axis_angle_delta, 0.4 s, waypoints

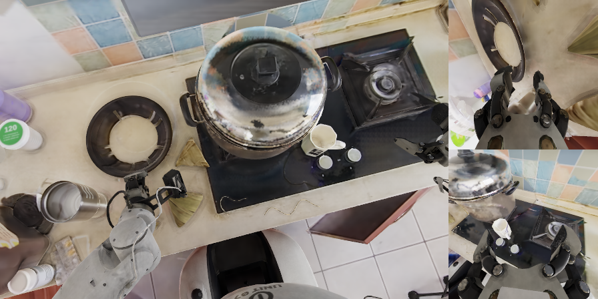R 351 -441 251, 88 39 -28, 40 -91 -1, 120. L 400 227 69, 66 5 -75, -74 -6 -66, 40. Camera 248 24 863, 23 -6 -97, -24 -97 0

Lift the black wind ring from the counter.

left position: 3.2 0.3 -4.2; rotation: 0.89 0.17 -0.42 0.1; gripper: 4.0
